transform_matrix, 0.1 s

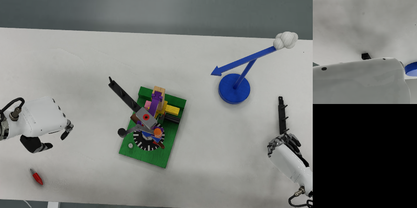R 389 -348 46, 62 -21 -76, 32 95 -1, 30, tips -42 128 184, -42 178 195, -48 131 147, -67 136 137, -87 143 129. L 316 243 226, -33 -10 -94, 68 -72 -16, 24, tips 18 112 196, 17 171 199, 28 130 154, 49 134 148, 71 139 144. Camera 195 9 956, 30 2 -96, 6 -100 0
right matrix: -0.719 0.317 0.619 0.389 0.234 0.948 -0.214 -0.348 -0.655 -0.009 -0.756 0.046; gripper: 0.030; thumb: -0.042 0.128 0.184; index: -0.042 0.178 0.195; middle: -0.048 0.131 0.147; ring: -0.067 0.136 0.137; little: -0.087 0.143 0.129
left matrix: 0.656 0.678 -0.333 0.316 0.689 -0.717 -0.104 0.243 -0.309 -0.161 -0.937 0.226; gripper: 0.024; thumb: 0.018 0.112 0.196; index: 0.017 0.171 0.199; middle: 0.028 0.130 0.154; ring: 0.049 0.134 0.148; little: 0.071 0.139 0.144

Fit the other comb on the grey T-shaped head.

right matrix: -0.716 0.317 0.622 0.407 0.235 0.948 -0.213 -0.353 -0.657 -0.006 -0.754 0.037; gripper: 0.037; thumb: -0.042 0.129 0.184
left matrix: 0.655 0.679 -0.332 0.316 0.690 -0.716 -0.103 0.243 -0.308 -0.162 -0.937 0.226; gripper: 0.030; thumb: 0.018 0.113 0.196; index: 0.017 0.170 0.199
